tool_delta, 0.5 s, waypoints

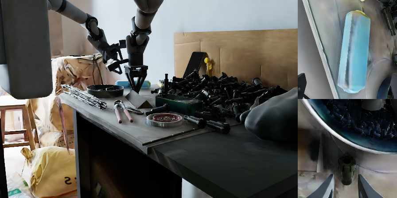R -49 185 1084, 0 100 0, -34 1 94, 25. L -127 122 1300, 64 67 -38, 15 -59 -79, 89. Camera 210, 0 20 98, 100 0 0

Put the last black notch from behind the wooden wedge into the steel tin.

R500501511500500500499 L500500500
